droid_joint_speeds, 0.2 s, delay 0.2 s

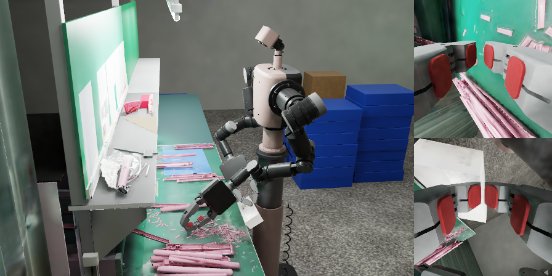R joints -97 106 -143 85 30 -72 -32, 108 88 16, -33 69 -65, -87 4 48, 9. L joints -59 -116 124 -78 102 51 3, 470 293 41, 79 24 -57, -56 -9 -82, 21. Camera 533 1834 1027, -10 -93 -34, -99 11 0

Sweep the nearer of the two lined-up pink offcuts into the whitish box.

[0.00, 0.00, 0.00, 0.00, 0.00, 0.00, 0.00, 0.92, -0.10, 0.16, 0.14, 0.12, -0.13, 0.13, -0.14, 0.79]
